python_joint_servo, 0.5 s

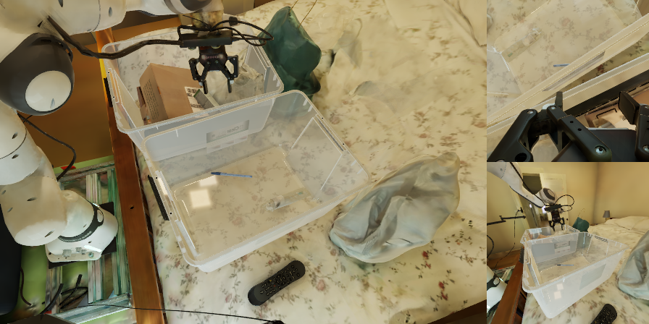R joints 17 14 22 -101 -27 91 -23, 483 233 227, -4 -52 -85, -94 30 -14, 70. Camera 401 -362 908, 12 45 -89, 97 -26 0
arm.servo_j([0.290, 0.249, 0.387, -1.768, -0.469, 1.596, -0.407])
arm.gripper.move(0.070)

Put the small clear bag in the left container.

arm.servo_j([0.088, 0.146, 0.235, -1.813, -0.235, 1.747, -0.247])
